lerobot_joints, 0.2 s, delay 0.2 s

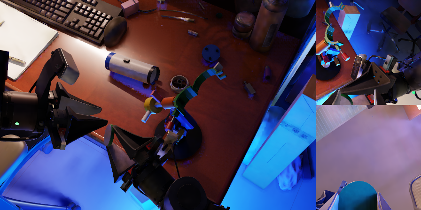R joints 66 90 50 48 20 117, 257 104 282, 70 70 12, -29 44 -85, 41. L joints -9 81 106 -80 54 23, 256 119 373, 19 -85 -49, -82 -41 40, 35. Camera 2 -4 879, 48 4 -88, 2 -100 -3
{"right_j1.pos": 65.8, "right_j2.pos": 89.6, "right_j3.pos": 49.9, "right_j4.pos": 47.9, "right_j5.pos": 20.3, "right_j6.pos": 116.7, "right_grip.pos": 47, "left_j1.pos": -9.0, "left_j2.pos": 81.0, "left_j3.pos": 106.2, "left_j4.pos": -79.6, "left_j5.pos": 54.1, "left_j6.pos": 23.4, "left_grip.pos": 40}

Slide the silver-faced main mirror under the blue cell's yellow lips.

{"right_j1.pos": 64.3, "right_j2.pos": 86.3, "right_j3.pos": 48.0, "right_j4.pos": 56.4, "right_j5.pos": 22.1, "right_j6.pos": 128.8, "right_grip.pos": 0, "left_j1.pos": -9.0, "left_j2.pos": 81.0, "left_j3.pos": 106.2, "left_j4.pos": -79.6, "left_j5.pos": 54.1, "left_j6.pos": 23.4, "left_grip.pos": 40}
